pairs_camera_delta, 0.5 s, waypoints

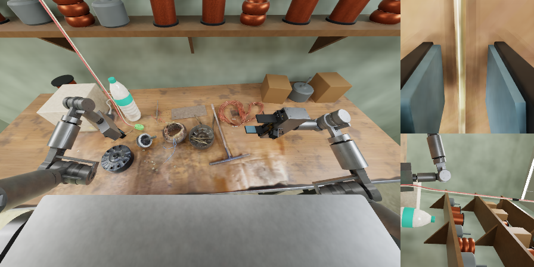R 191 -32 459, -98 1 -19, 17 -43 -88, 68. L -460 7 755, 16 44 88, -67 -61 42, 19. Base. Head 0 54. Camera 633, -1 -58 -82

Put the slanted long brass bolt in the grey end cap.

R: position x=+0 y=+0 z=+0 rotation rx=-0.1 ry=+0.0 rz=+0.0 | L: position x=+0 y=+0 z=-1 grip=-19 | base forward=+0 left=+0 turn_left=+0.0 | head pan=+0.0 tilt=-0.1
